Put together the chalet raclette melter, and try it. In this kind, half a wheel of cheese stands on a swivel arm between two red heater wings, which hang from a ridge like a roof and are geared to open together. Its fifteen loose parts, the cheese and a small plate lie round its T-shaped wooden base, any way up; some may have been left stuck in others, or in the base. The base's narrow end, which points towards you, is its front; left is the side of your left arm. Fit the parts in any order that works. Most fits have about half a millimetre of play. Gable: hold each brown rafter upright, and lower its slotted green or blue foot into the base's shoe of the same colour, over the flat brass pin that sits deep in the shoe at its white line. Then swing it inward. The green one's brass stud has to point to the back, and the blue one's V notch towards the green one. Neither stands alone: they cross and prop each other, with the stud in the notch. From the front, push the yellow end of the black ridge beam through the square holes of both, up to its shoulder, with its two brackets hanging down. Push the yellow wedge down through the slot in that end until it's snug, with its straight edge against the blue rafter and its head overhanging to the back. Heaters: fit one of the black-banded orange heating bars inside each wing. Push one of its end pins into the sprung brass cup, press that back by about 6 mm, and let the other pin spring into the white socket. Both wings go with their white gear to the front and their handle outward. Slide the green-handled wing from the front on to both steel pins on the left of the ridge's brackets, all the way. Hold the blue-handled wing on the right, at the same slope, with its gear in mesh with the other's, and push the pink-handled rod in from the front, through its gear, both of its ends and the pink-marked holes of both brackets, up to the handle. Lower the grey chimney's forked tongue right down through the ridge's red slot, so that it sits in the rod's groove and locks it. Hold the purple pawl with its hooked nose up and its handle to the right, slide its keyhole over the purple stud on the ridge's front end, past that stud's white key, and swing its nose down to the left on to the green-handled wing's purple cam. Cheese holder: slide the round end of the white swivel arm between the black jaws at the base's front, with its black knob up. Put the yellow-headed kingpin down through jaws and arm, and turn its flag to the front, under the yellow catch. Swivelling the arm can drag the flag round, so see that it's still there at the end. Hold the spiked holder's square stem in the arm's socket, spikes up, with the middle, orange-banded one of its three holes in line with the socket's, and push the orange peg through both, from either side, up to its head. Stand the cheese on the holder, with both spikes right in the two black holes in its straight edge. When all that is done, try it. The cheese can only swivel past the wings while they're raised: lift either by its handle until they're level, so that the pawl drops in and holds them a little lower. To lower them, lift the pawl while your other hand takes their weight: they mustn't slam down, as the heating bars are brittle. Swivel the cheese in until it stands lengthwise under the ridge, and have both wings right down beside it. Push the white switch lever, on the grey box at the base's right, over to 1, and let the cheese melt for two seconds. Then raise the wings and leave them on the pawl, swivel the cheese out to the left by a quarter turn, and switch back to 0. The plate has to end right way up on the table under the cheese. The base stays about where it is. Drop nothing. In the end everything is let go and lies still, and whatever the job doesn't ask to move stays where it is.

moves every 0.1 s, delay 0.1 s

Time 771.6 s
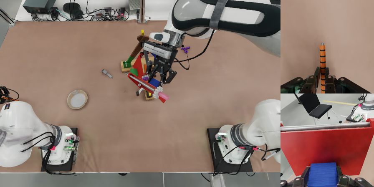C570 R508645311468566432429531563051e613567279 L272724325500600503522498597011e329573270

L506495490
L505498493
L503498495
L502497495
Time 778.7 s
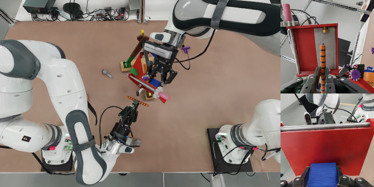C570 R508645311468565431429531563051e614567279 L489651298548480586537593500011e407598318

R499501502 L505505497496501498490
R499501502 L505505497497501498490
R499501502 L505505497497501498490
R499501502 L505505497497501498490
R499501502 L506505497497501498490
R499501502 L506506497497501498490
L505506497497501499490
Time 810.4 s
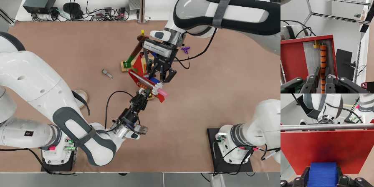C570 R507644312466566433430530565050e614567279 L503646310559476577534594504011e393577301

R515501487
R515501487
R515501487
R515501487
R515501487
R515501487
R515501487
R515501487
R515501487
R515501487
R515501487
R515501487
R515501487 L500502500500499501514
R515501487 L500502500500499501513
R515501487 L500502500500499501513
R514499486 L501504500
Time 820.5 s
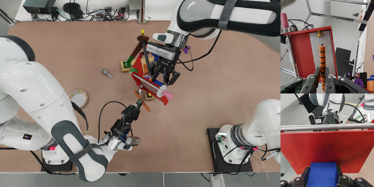C570 R511644309468566432429531563050e618566279 L494651299558477578531595504011e397578300

L482549526500486527490e503497491
L474558530499483534490e503495487
L466563531498482539490e504493483
L458565529497481543490e504491478
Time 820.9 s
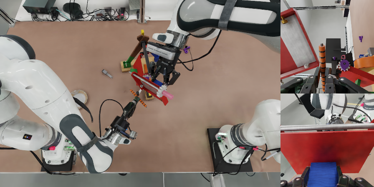C570 R511644309468566432429531563050e618566279 L488666308552494585502600506011e398578301

L449565527495480545490e504488473
L441563523492479546490e504486468
L436558517489480545490e502483463
L435550508486481543490e500481459
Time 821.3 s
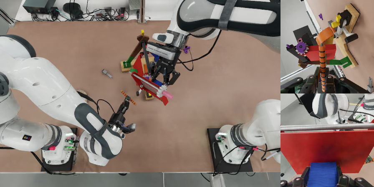C570 R511644309468566432429531563050e618566279 L472692316529525592452588491011e399579301

L436543499482481540490e498480457
L441537490478482535490e496479456
L451531480475483530490e495480457
L463524473472484523490e493480458
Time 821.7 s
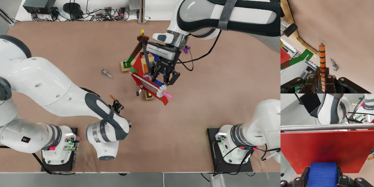C570 R511644309468566432429531563050e618566279 L452711316494553585423552462011e400577297

L477518468471486516490e492481460
L492512465471487510490e490482461
L505505466472489504490e490483462
L517499468474490498490e489484463
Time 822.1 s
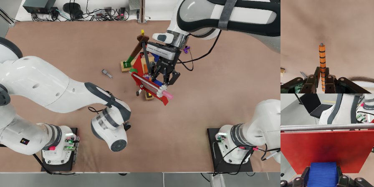C570 R511644309468566432429531563050e618566279 L444722306470575559422516440011e399575292

L528494473477491493490e488484465
L534489479480492490490e488485466
L537485484484493488490e488486468
L537482489488494488490e488487470
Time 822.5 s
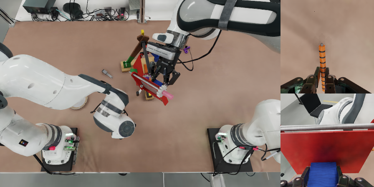C570 R511644309468566432429531563050e618566279 L451725297469589532426499432011e397573288

L534480493492495488490e489488472
L528480495495495490490e490489474
L520482496497495492490e490490476
L512484497500496494490e491491477
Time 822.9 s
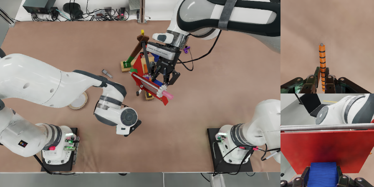C570 R511644309468566432429531563050e618566279 L460723295476595520428497431011e396572286

L507485497501496496490
L505486497502496497490
L504486497502496497490
L504486497502496497490
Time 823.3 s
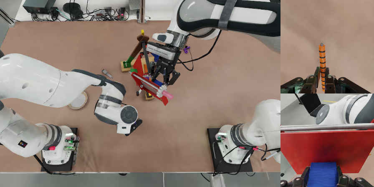C570 R511644309468566432429531563050e618566279 L462723295478596518428497431011e396571285

L504486497502496497490
L503486498502496497490
L503486498502496497490
L503486498503496498490
L503486498503496498490
L503486498503496498490
L503486498503496498490
L503486499503496498490
L502487500503497498490
L501489501503498498490
L499492501502497498490
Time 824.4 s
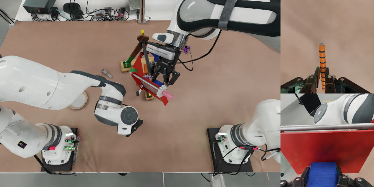C570 R511644309468566432429531563050e618566279 L463721294479596519429499430011e396571283

L498494501501497499490
L497495500501497499490
L497496500
L497496500
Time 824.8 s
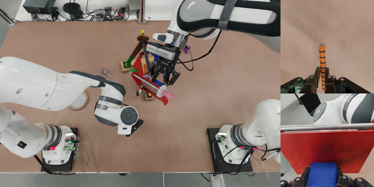C570 R511644309468566432429531563050e618566279 L463720295480596520429499430011e395570282

L497496500
L497496500
L497496500
L497496500
L498496500
L499497500
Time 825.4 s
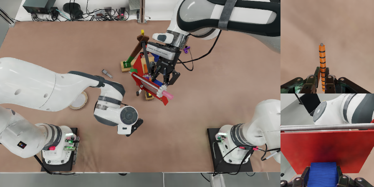C570 R511644309468566432429531563050e618566279 L463720295479596520430500429011e395570281

L500508500
L500517499
L500522499
L502525499
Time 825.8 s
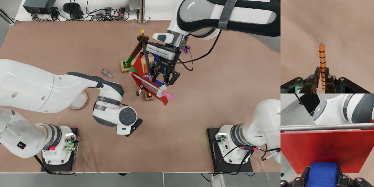C570 R511644309468566432429531563050e618566279 L462720295480596521431501428011e394570280

L504527498
L506527497
L506527496
L507525497
